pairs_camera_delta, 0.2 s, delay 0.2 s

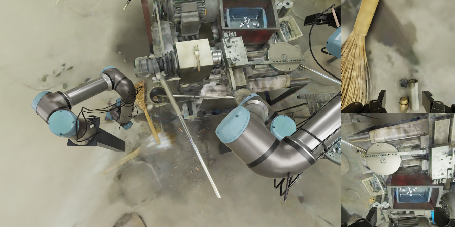R 567 -351 766, 4 -26 97, -100 -3 4, 88. L -401 -46 1852, -4 14 99, -71 69 -13, 60. Camera 1885, -1 -27 -96

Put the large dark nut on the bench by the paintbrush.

L: position x=-34 y=-25 z=-2 rotation rx=+1.0 ry=-6.1 rz=-1.8
